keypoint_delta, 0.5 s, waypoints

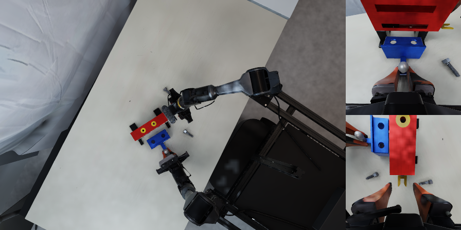R 11 1375 88, -22 97 -14, -53 0 85, 51. L -35 1449 -110, -40 65 65, 85 0 53, 16. Camera 1469, 0 100 4, 100 0 0

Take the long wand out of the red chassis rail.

R500500500498500504503500496 L489506510484495497511495513
